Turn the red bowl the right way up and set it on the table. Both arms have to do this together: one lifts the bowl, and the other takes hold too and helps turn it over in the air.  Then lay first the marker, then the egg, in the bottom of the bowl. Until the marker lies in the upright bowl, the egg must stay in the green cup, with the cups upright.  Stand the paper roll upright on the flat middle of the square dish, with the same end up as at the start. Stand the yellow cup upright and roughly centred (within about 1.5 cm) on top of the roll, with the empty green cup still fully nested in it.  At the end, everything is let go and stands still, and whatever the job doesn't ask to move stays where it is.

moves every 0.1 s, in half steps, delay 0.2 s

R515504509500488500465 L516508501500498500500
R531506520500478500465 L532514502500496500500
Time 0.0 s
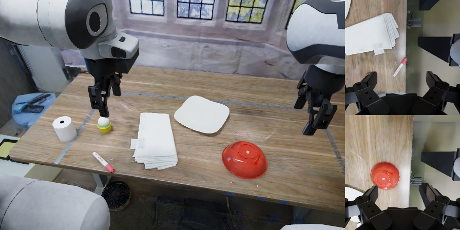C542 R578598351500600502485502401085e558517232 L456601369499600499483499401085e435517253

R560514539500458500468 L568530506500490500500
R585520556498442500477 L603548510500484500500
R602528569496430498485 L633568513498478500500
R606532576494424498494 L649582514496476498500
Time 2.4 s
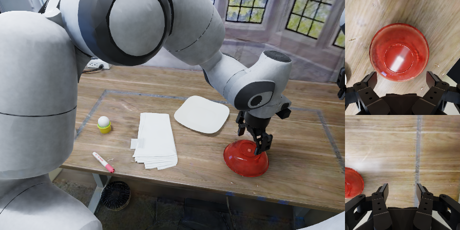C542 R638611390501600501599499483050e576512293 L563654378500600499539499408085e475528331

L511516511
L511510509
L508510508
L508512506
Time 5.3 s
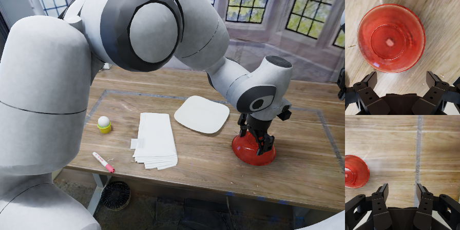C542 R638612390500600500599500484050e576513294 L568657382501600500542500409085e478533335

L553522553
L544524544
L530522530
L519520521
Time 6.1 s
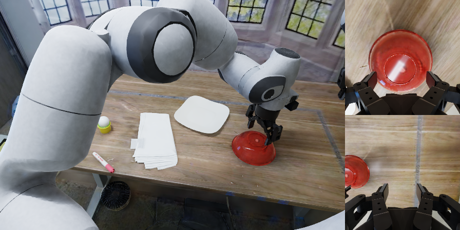C542 R638611391500600500599500484050e576513294 L577657392501600501542500409085e484541339

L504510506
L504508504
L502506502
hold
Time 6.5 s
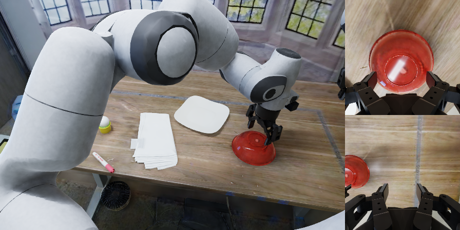C542 R638611390500600500599500484050e576513294 L577658392500600500541500409085e485542340

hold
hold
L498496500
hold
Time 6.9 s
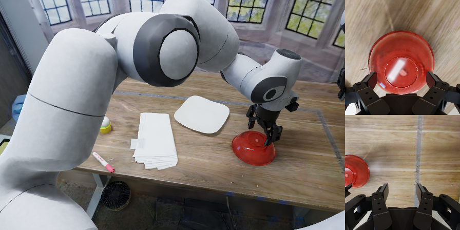C542 R638611390500600500599500484050e576513294 L578659393499600499541500409085e485543340

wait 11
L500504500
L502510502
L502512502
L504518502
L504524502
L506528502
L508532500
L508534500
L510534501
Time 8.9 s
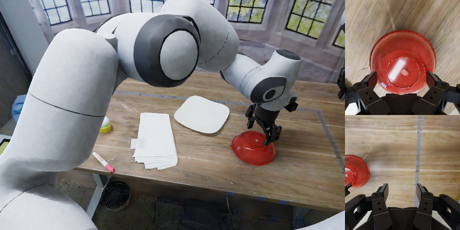C542 R638611390500600500599500484050e576513294 L577660393499600500541500409085e485544340

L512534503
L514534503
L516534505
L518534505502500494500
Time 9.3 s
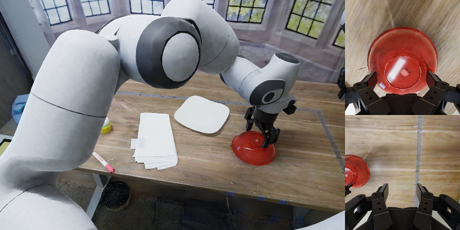C542 R638611390500600500599500484050e576513294 L576663393497600499541500409085e486545341

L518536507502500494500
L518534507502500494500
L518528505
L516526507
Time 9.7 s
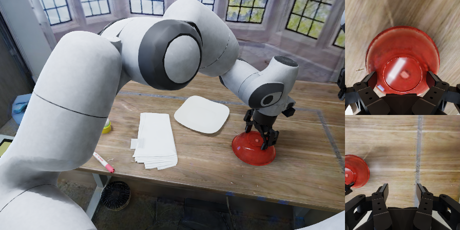C542 R638611390500600500599500484050e576513294 L576665392497600499541500409085e486546341

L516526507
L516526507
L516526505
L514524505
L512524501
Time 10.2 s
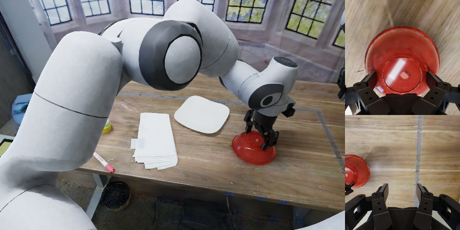C542 R638611390500600500599500484050e576513294 L576665393498600499540500409085e487546341

L500500500500500500500
hold
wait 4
L500498498500500500460
L500494498500500500460
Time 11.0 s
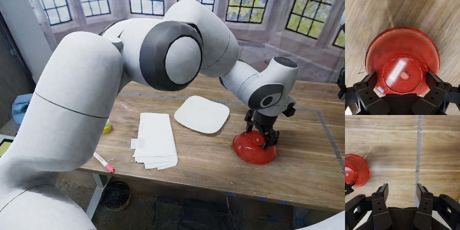C542 R638611390500600500599500484050e576513294 L577665393499600500540500409085e487546341

L498496498500500500460
L496504494498500502460
R482498501501500512500 L492496492496500502460
R462496504503500526500 L492482492496500502460
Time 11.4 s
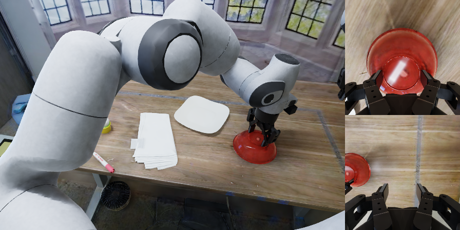C542 R638611390500600500599500484050e576513294 L578663394500600501540501408065e486545341

R428492506507500548500 L484442493494496498460
R406488507509498564500 L478402495492492496460
R398480507512496571500 L454368496481478483490
R398478511514496575500 L432348496472466471490
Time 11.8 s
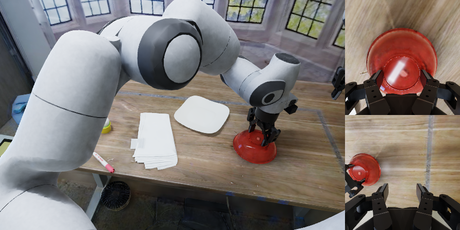C542 R631612391486599502597514482050e576513294 L578661394500600501541501409064e485544340

R399478515514494577500 L404358495466456462490
R399482519516494577500 L384378494464452458490
R401486523516494577500 L379398488466448456490
R401486525516494577500 L383410484466448456490
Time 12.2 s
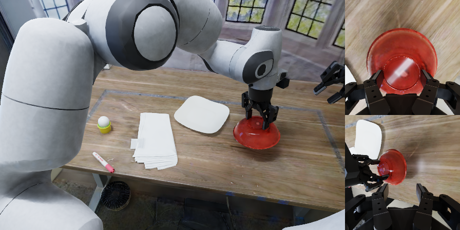C542 R613609390449586509584551483050e578513294 L572643397516598489555482418064e475534339

R401486525516494577500 L389414480466446456490
R401486523518496577500 L395414480468446456490
R401486521518496577500 L397414482468446456490
R401486519520498579500 L397414484468446458490
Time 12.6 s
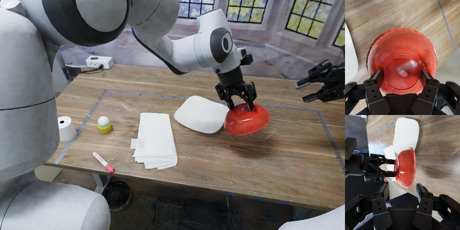C542 R596607392420559513557581487050e581516300 L557629400544587478566452443064e459523333

R401484517520498579500 L399416481468450460490
R403484517520500579500 L405416481470452460490
R403482517520500573500 L425430478476462467490
R405482517520502567500 L443444475481470475490
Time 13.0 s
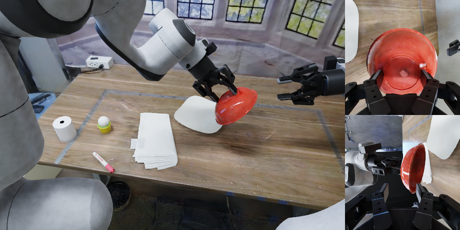C542 R579605394404523515522597493050e583520307 L542618402569569480564428473064e450516324

R411480519517502549500 L467462474489482485490
R417478520514504533500 L485474475494490492490
R431474520513504519500 L495482476498496496490
R439470517511504511500 L499486478
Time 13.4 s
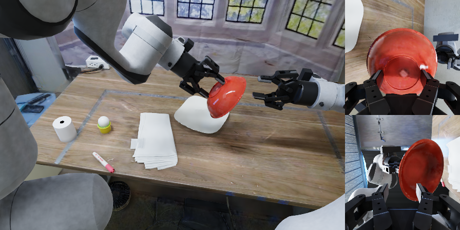C542 R562604396401493515492600497050e584525314 L534611402579559486558419489064e448513316

R453474515510504507500 L499486480
R463478514510506503500 L499486482
R479482513508506502500 L499488484
R493486510508508500500 L497492490
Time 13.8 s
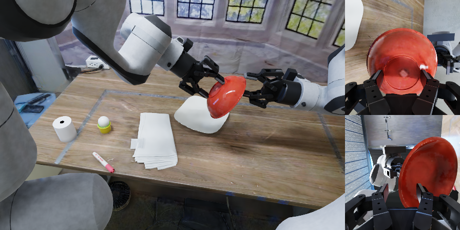C542 R552602397402486514486599498050e582525315 L534610401580558486558419490064e448512314

R501488510508508500500 L498496494
R505490510508508502500
R505490510508506502500
R505490510508506502500
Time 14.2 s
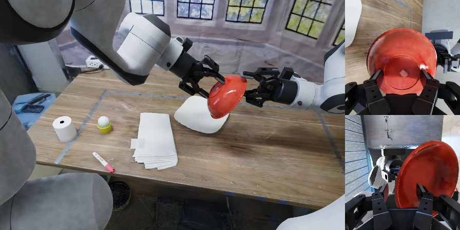C542 R550601398402486514486599499050e581524314 L534609399580558487557419490064e449511312

R502492508506506502500
R502494504
R502496502
hold
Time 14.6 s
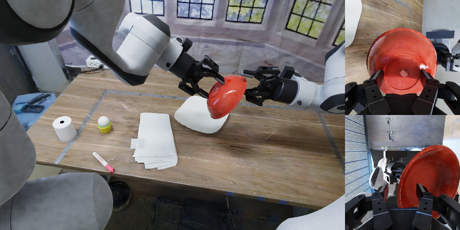C542 R550600399402485516485599501050e581524314 L533609399580558487557419490064e449511311

hold
hold
hold
hold
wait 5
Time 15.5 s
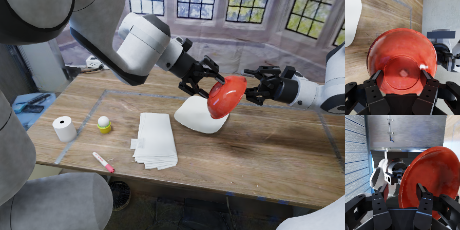C542 R550600399403485517485599502050e581523313 L533609399580558486557418490064e449511312

L502498504
L500498504
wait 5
R500500500500498500460
R500500500500498500460
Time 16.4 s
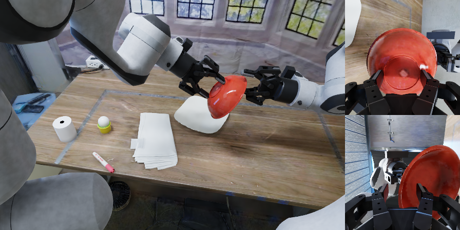C542 R550600399403485517485599502050e581523313 L534609399581558486557418490064e449511312

R500500500500498500460
R500500500500500500461
R500500500500500500470
R500500500500500500479
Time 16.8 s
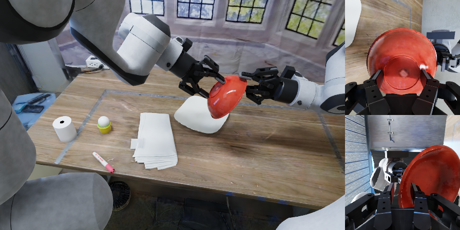C542 R550600399403485517485599502025e581523313 L534609400581558486557418490064e449511312

R500500500500500500488
R500502500500500498493
R500502500500500498493
R500502500500500498493
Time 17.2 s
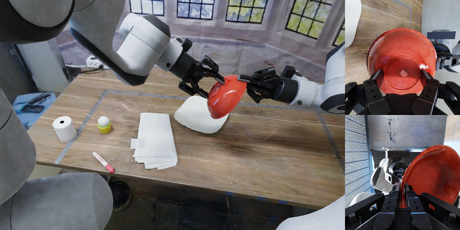C542 R550600399403484517485599503007e581523313 L533609400581558486557418490064e448512312

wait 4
R498500500498500492493 L500500500498500492490
R494498500497500486493 L500502500497500486490
R488492503494500472493 L498504500494500472490
R480488501494500460493 L496506498492500460490
R472486502491500450493 L494508498491500450490
R468486500491500444493 L492510496489502445490
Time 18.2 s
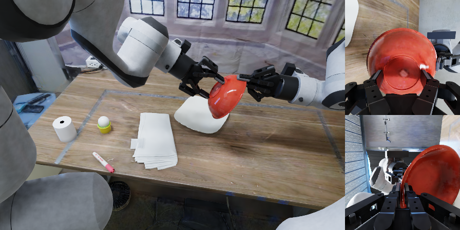C542 R550599399402491516492600501007e580521310 L534609400584552486551415491064e447512315

R466488498491502440493 L494512494489502441490
R464492498491502438493 L496514492489502439490
R466496498491502440493 L498516494491502436490
R466498498491502440493 L502516494491502438490
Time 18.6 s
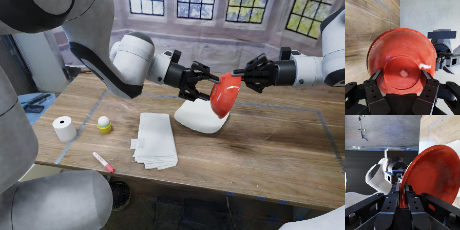C542 R545596401403519515519598496007e574515299 L532611400595528484527404496064e443516325

R470502500493502444493 L504516496491502440490
R472504502493502446493 L506514498491502444490
R478506501494502456493 L506514498491502452490
R484508501496502464493 L506512498494502460490
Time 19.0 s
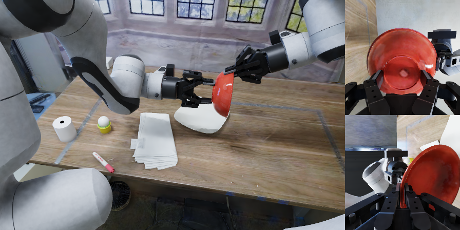C542 R539595401413548513547588492007e569511289 L532612400599498484498400500064e436524338

R492508498497500478493 L504510498495500474490
R498508498497500488493 L504506498497500486490
R500506498 L502504496498500494490
R502504496
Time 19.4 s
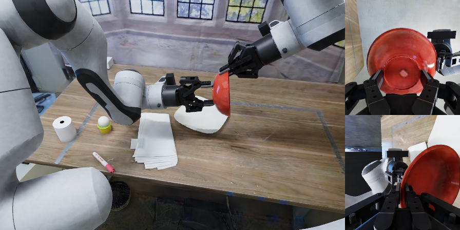C542 R537595401423562513561578490007e567509284 L532613400597480483480402503064e432533347

R502504496 L502500496
R502504496 L500502496
R502504496 L500500496
R502504496 L500500496
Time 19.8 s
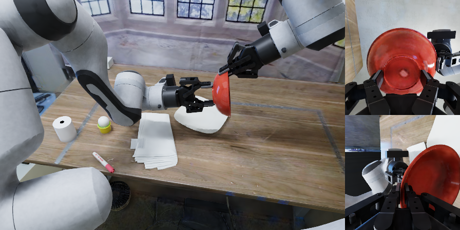C542 R536595402423563513562578489007e567509284 L532614400596479484479402503064e431534348

R502504496
R502502498
hold
hold
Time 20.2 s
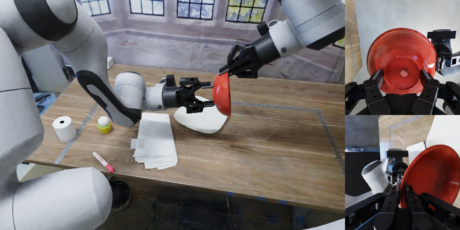C542 R536595401424564513563577489007e567509284 L532614400596478484478402503064e431534348

hold
L500498498500500498514
L500498500500500498514
L500498500500500500514
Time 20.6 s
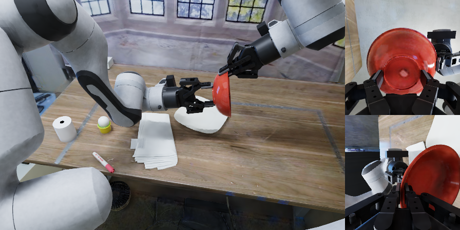C542 R536596401424564512563577489007e567509284 L532614400596478484478402503064e431534348

L500500498500500500508
R496498500 L482510503
R490496501 L464516508
R494510498499500490494 L426526506497498510500
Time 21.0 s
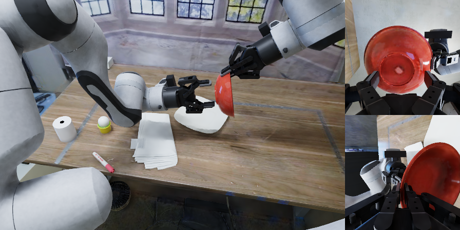C542 R538596401425564512563576489006e567509284 L532613400596476483477403504078e431534348

R502524498497500476494 L398536503493498516500
R512546497494500458494 L373546487484494537500
R516560495489502445494 L362550471475492553500
R520570495489502437494 L364550457470490568500
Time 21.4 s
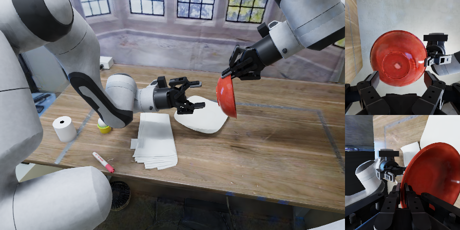C542 R539599401429570511569572489006e567509284 L522617402597479487479402506078e428533347

R522576495488504435494 L369548449466488578500
R526582497488504435494 L373548445466488582500
R530588498488504435494 L373548443466486584500
R534594500490506434494 L369550445466486584500
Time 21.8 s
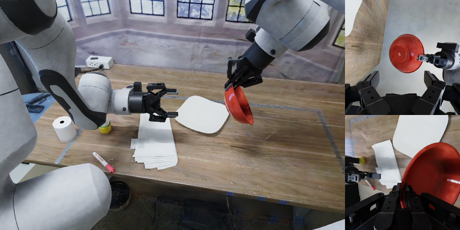C542 R544609399456590506589544487006e565509284 L501625400600502494504402522078e427525337

R536600502490506434494 L365552447464484584500
R538604502490506434494 L361552449464484582500
R540608504490506434494 L359552452466482580500
R542616504490506434494 L359550455466482580500
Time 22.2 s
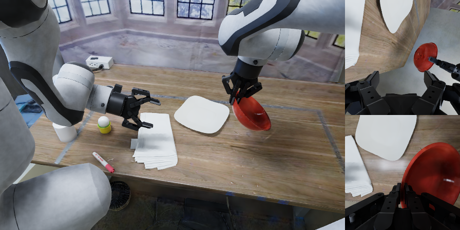C542 R550623397491600501599509486006e563511289 L483633393592538496537416540078e433515322

R544624506491504436494 L358550458468482580500
R539628510493504446494 L358548462468482580500
R537630512494506454494 L356548464468482580500
R527618519496506468494 L356546466470482580500
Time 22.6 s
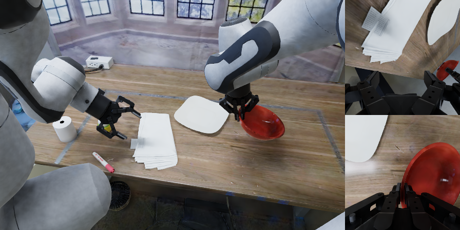C542 R558639395526596496595473487006e561514299 L463641386573568492559444558078e436511312

R521608523499506478494 L356546470472482578500
R511588525501506486494 L376550475478484567500
R505574526502506492494 L397556482483486557500
R501556524502506496494 L433556492492490540500
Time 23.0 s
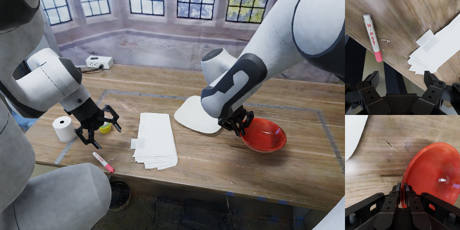C542 R561657394542591492590458488006e558521312 L443649379544588480569481570078e437511310

R501544524504504498494 L462556502497494524500
R501528522504504498494 L479542511503498516500
R501518520504504498494 L485526517505500512500
R501510518504504498494 L485514521507502510500
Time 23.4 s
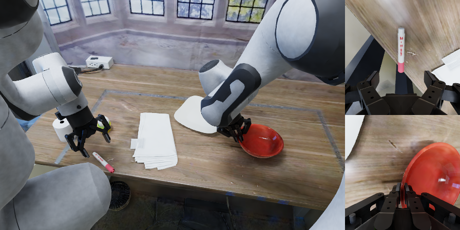C542 R562665394543590491589456488006e557525318 L434657375530592475566499575078e436511312

R499506518504504498494 L487506523507502510500
R499506518504504498494 L487504523507502510500
R501508516504504498494 L487504523507502510500
R501508514 L491502519506502508500
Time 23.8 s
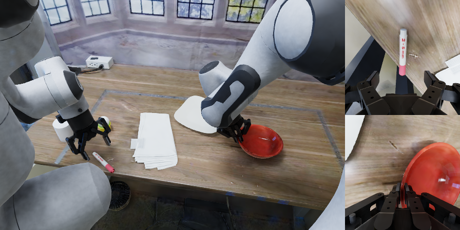C542 R562665395543590492589456487006e557526319 L434659375529592475566500575078e435512314

R500508508 L497502514
R500506506 L500502508
L502502504
hold
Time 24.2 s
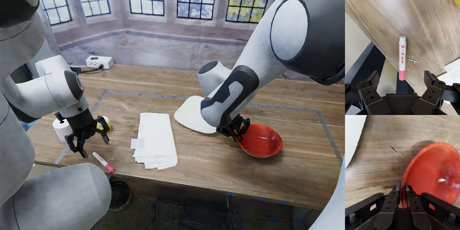C542 R562666397544590492588456485006e557527320 L432659377526594477567500575078e435512314

hold
hold
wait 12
R500500496500500500530 L504514496498502498460
R500498496500500500530 L506528492498502498460
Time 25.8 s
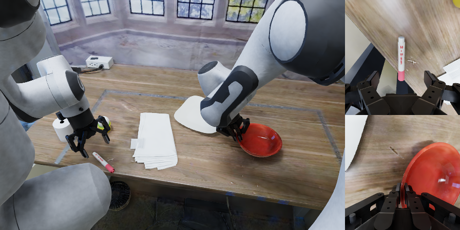C542 R562666397544590493588456485006e557527320 L432659377525594477567500574078e435512314

R500498496500500500528 L507544490500504500463
R500498498500500500520 L509556487500504500472
R496480498500500500512 L509558485500504500481
R494464498 L509554483500504500489
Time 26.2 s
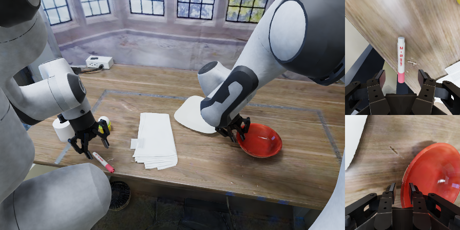C542 R562667397544590492588456485028e557527320 L433662377525594477567500574053e433513317

R492426496 L507544486
R492390492500500502500 L505536488
R522374471501500510500 L503522490
R551372447501500518500 L500510492
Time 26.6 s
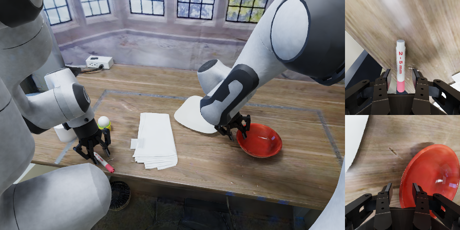C542 R562663398544589493588455485036e557525318 L434670376525594476567500574038e431516323

R596394417501502526500 L500504494
R627416397502502530500 L498500494
R640434390504500534500 L498500494
R638444388506500536500 L498500494
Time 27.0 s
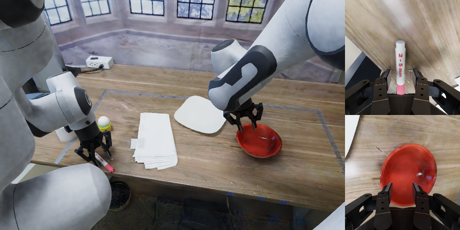C542 R569648394538592493591462485036e561517305 L434672376526594476567501574038e430517325

R632446391508498536500 L498500494
R625446395510498536500 L498500492
R617446404512498533500 L498498492
R611448410512498531500 L496498494
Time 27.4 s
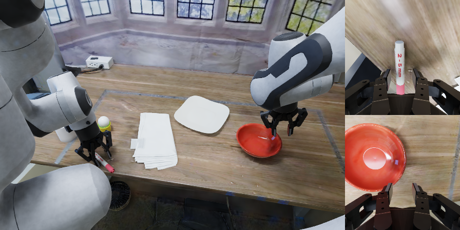C542 R593640379522597493596477483036e568511288 L435672376525594476568500573038e430517325

R594454423511498527500 L496496496
R579460434509498524500 L498496500
R553468449507498520500 L500496500
R534474462505498516500 L500496500
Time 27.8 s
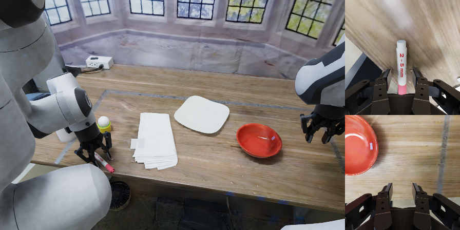C542 R612634367508600497598492482036e571508276 L434673375525594476569500573038e430517325

R511482477503498512500 L500496500
R497486486502498508500 L500496500
R492488492502498506500
R490490493502498506500
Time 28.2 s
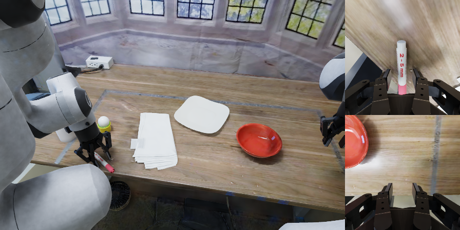C542 R619632361502600499598498483036e572508271 L434672375525594476569500573038e430517325

R490490493502498506500
R492490492
R494490494
R496492494
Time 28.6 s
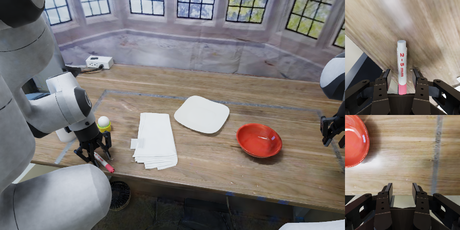C542 R619631361501600499599499483036e572508271 L434672375525594477569500573038e430517324

R498496496
hold
hold
hold
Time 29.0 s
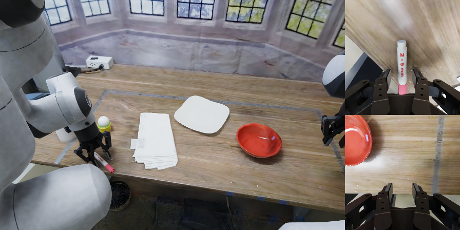C542 R618630361499600500599501484036e571508269 L434672375525594477569500573038e430517324

hold
hold
hold
hold
hold
